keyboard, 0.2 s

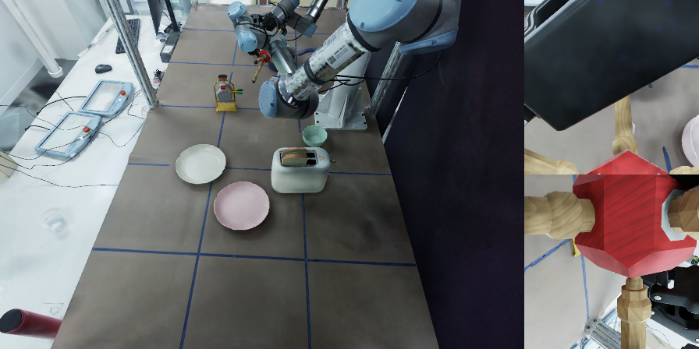R -59 755 1343, -72 41 -56, 0 -81 -59, 15. L 23 792 1290, 41 84 35, 91 -36 -19, 65. Camera 1008, 1 82 57, 100 -1 0

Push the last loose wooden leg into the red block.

R> d3 f2 s1 x15 L> x40
